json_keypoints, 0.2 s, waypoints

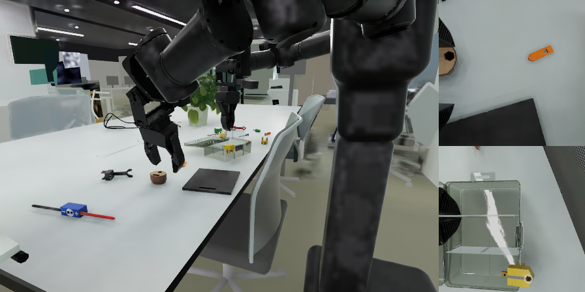R 427 -51 102, 0 -1 -100, 34 94 0, 1. L 480 293 52, 13 -36 -92, -98 7 -16, 64. Camera 89 833 297, 38 -89 -28, -92 -39 -1
{"right": {"points": [426.6, -50.0, 221.9, 423.2, -60.7, 102.0, 430.6, -40.7, 101.9]}, "left": {"points": [465.0, 336.3, 163.1, 439.2, 296.4, 45.2, 521.6, 290.4, 59.0]}}

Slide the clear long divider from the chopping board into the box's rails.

{"right": {"points": [425.8, -49.1, 221.7, 422.8, -59.2, 101.7, 429.7, -40.4, 101.6]}, "left": {"points": [480.1, 336.4, 163.4, 450.1, 297.7, 46.0, 534.4, 299.3, 54.4]}}
